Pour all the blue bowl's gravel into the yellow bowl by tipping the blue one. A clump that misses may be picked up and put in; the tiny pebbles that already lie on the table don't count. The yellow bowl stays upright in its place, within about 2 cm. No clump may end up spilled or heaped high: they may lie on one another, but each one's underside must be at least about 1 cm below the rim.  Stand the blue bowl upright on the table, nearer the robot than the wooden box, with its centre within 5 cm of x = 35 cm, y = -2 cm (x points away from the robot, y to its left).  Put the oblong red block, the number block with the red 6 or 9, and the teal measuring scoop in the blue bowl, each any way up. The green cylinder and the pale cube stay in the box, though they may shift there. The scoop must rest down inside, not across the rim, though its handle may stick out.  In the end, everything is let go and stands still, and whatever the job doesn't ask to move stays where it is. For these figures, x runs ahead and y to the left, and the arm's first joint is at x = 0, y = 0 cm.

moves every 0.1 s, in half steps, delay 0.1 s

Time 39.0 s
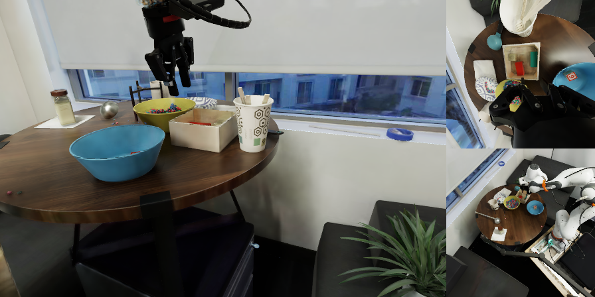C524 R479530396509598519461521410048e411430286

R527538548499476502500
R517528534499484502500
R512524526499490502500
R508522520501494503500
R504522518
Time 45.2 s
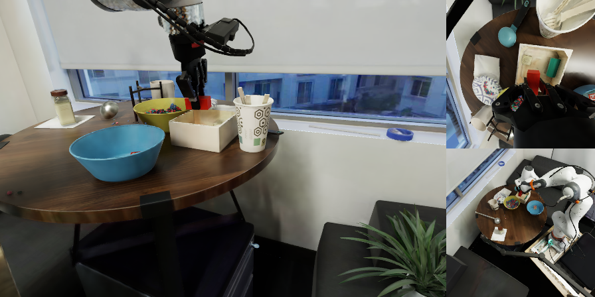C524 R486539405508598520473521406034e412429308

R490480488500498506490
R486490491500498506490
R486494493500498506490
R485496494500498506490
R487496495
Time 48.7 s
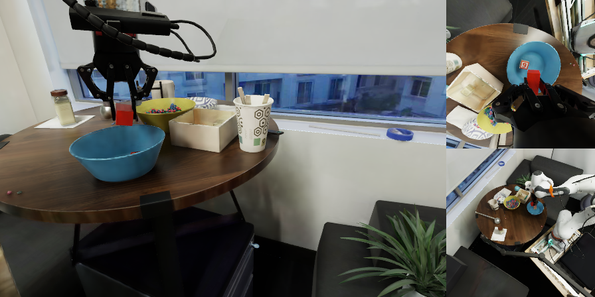C524 R450537365491600497407490464033e399433270

R469572469499514502490e482498498
R481576482501508498490
R491566490
R496558492
R501552496
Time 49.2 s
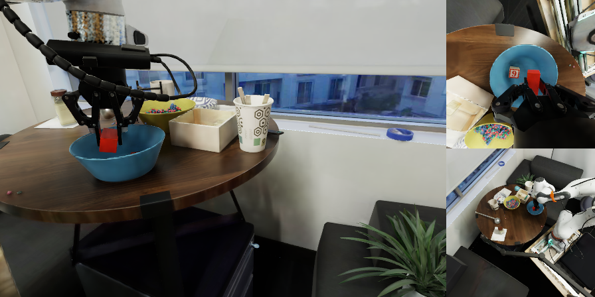C524 R445549361490599496406489468033e397433269

R506544496
R508538496
R508534496
R507530498
R507530498
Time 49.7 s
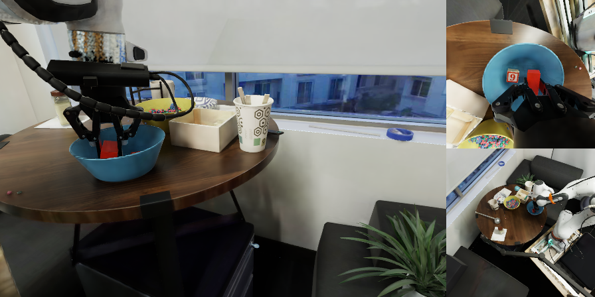C524 R444554361490599496406489469033e397431272

R507524498
R504520495
R500514494
R500510494502502501514
R501508496502502501508
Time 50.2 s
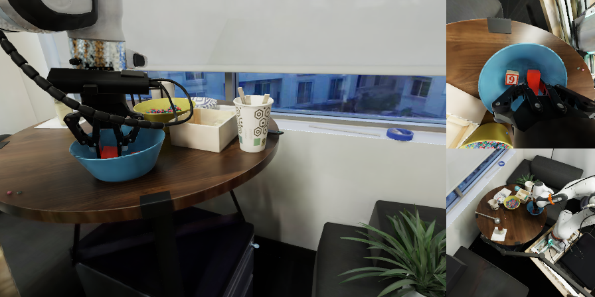C524 R444557360490599496406489469033e398431274

R503506497503502499508
R504506500
R504506500
R504506500
R503506497
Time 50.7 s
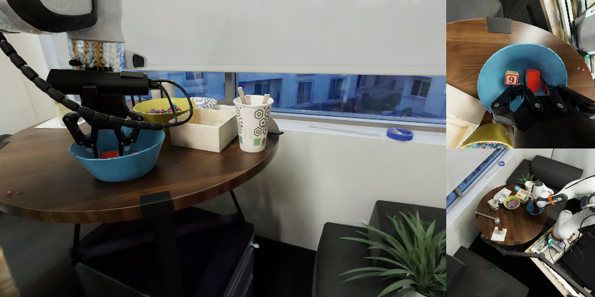C524 R444557360490599496406489469041e398431274

R503504497
hold
hold
hold
hold
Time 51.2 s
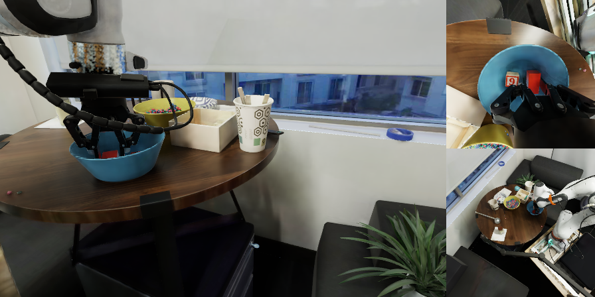C524 R444557360490599497405490469041e397432272

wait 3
R502460501
R506420502
R509374503
R511342506
R523356523502506501538
R533384538503510503538
R543428552500512504536
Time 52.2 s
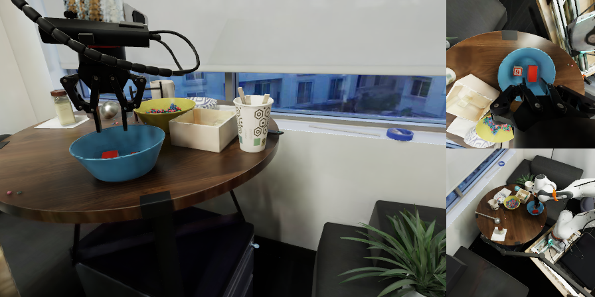C524 R450536362494600500404494471052e395434266

R550462561498512506527
R555482571496512505518
R563494578496512505509
R570498583497512503500
R573500584497514503500
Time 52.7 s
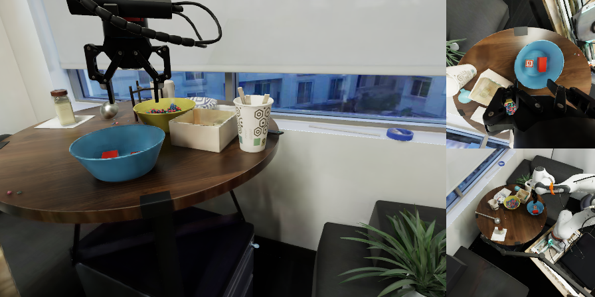C524 R461530371494600502402495479079e398431275

R575500585499512502500
R577498586499512502500
R577498586499510502500
R580498585500508500500
R582500585500508500500
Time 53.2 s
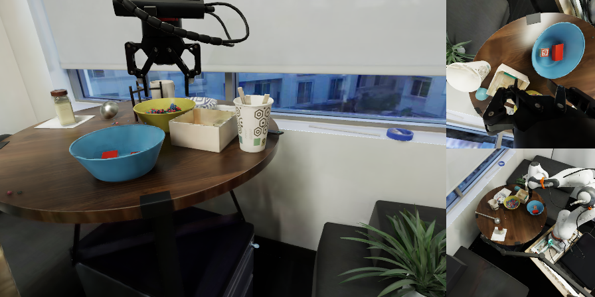C524 R475530383495600505401495490079e403427293

R582502583500508500500
R584502584500506500500
R584504584501506498500
R586504585501506498500
R586506585500504496500
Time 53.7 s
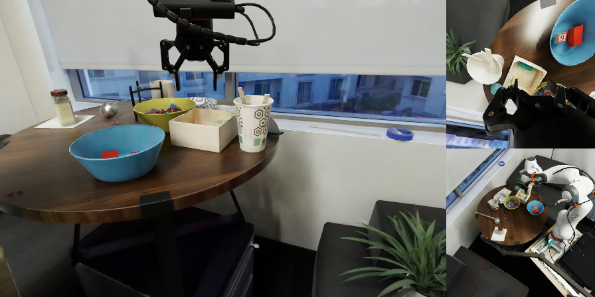C524 R489530393496600507400496500079e405428314

R587506583500504496500
R587508581499504497500
R586510579500504500500
R584512578499504502500
R579514580499504502500
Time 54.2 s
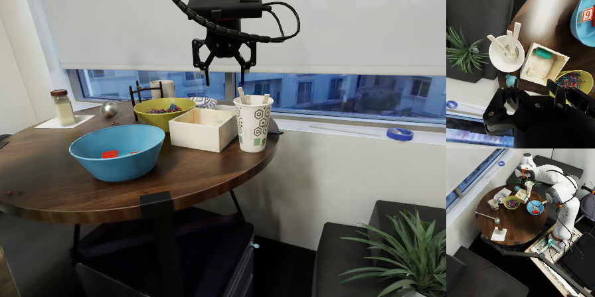C524 R506530403501600509400500509079e408433333

R576516583499504502500e553570598
R549516569e545556574
R540528566500500506500
R530532562502500507500
R526536563504500508500
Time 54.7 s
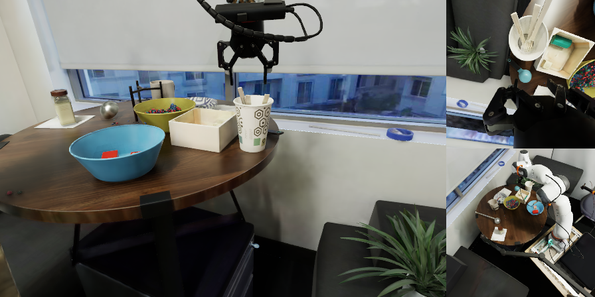C524 R519531410504600509401503513079e414441345

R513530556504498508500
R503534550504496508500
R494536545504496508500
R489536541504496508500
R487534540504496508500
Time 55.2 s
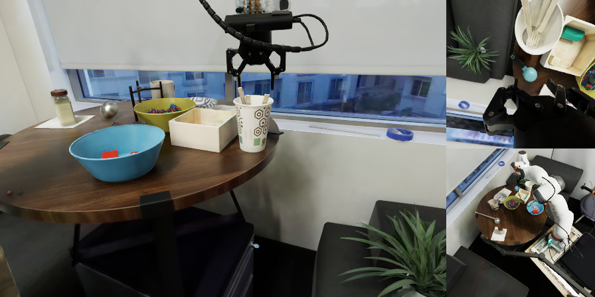C524 R523536413504600508401503515079e417446350

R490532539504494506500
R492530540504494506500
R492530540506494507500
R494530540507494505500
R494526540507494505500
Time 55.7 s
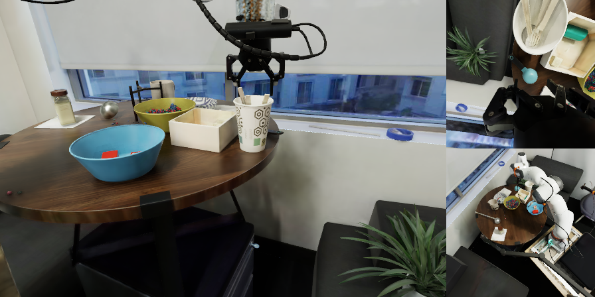C524 R522540414503600507401502516079e417447351

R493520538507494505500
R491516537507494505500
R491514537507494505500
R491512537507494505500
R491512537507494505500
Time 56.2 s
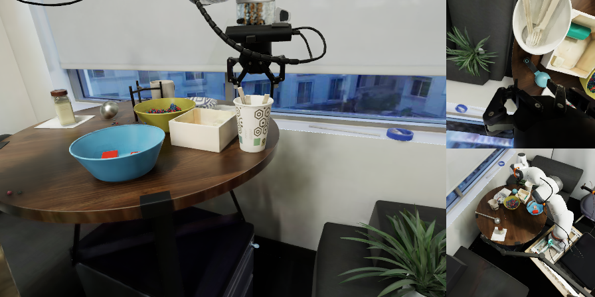C524 R522541415503600508401502516079e418448352

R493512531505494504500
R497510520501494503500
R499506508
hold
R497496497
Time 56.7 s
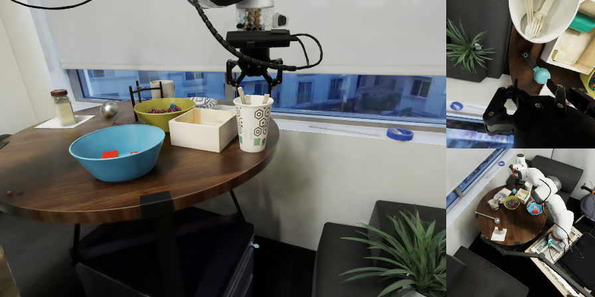C524 R522543419502599510401501513079e419450353

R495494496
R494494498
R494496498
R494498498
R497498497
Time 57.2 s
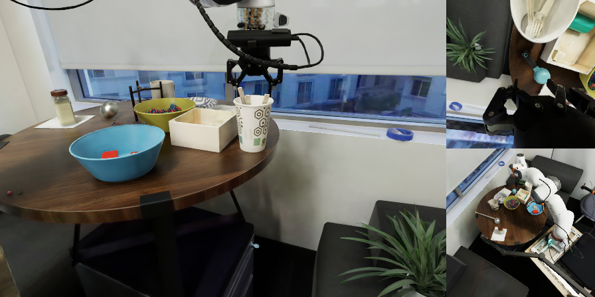C524 R522543419501600510401500513079e419450353

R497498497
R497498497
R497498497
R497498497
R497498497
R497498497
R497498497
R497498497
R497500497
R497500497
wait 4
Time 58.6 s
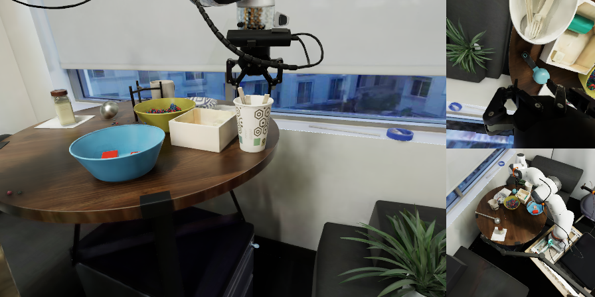C524 R521542418501599510401499513079e419450353

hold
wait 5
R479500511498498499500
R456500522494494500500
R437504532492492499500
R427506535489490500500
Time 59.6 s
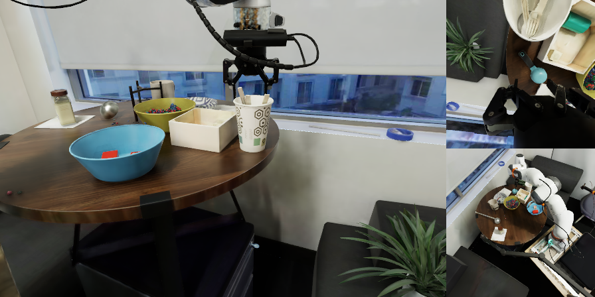C524 R517543421500600509400499510078e417449354

R446532525492496499500
R471556510494500500500
R494574500
R511582498
R515578506
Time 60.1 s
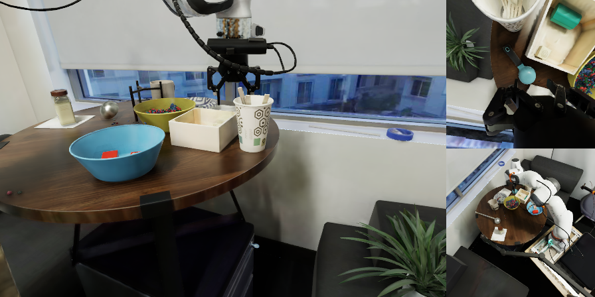C524 R508550423499600504400499506078e414449356

R514568514
R515560518
R515556518
R517542517
R515530516
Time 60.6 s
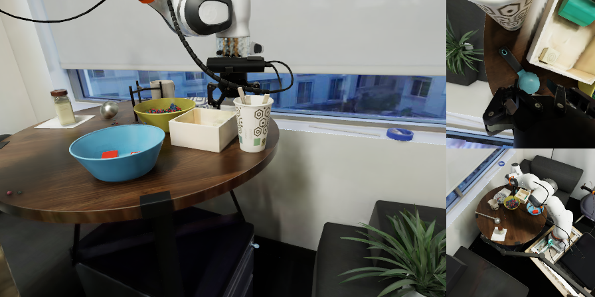C524 R508559423500600503400499507078e414452358

R515520516
R515514516507500498500
R515514518507500498460
R513514516506500500460
R510514512504500500460
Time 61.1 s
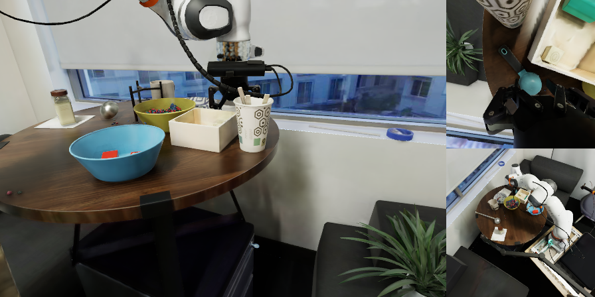C524 R509561424500600504400500508067e415453359

R510510508502500501460
R508506507500498500460
R506506507498498499460
R502506505498500499460
R501506503e507502498
